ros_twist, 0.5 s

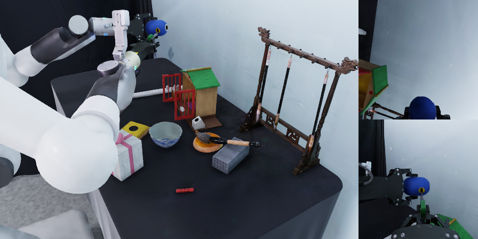R 521 92 315, 72 69 12, 67 -73 13, 9. L 564 173 334, 99 -9 -12, 14 31 94, 56. Camera 178 -813 621, 38 75 -54, 90 -45 0

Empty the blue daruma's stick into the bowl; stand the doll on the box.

right_twist: {linear: {x: 0.003, y: 0.005, z: 0.005}, angular: {x: 0.00, y: 0.00, z: 0.00}}
right_gripper: {position: 0.000}
left_twist: {linear: {x: 0.000, y: 0.000, z: 0.000}, angular: {x: 0.00, y: 0.00, z: 0.00}}
left_gripper: {position: 0.046}
